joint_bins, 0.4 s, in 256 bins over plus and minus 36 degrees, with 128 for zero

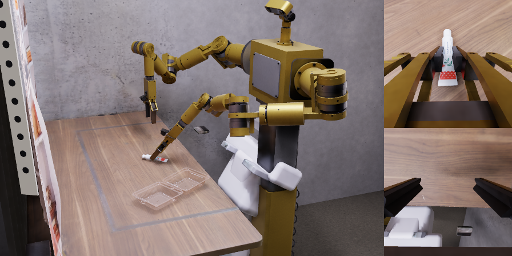R joints -47 40 85 -100 58 135 28, 428 -462 90, 0 0 -100, 2 -100 0, 91. L joints 9 111 24 -52 -58 49 -74, 492 -171 25, 49 -40 -78, -59 -81 5, 16. Camera 981 1677 856, -32 -88 -34, -94 34 0

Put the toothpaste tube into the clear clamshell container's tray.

128 128 128 128 128 128 128 255 119 124 121 117 125 136 128 24
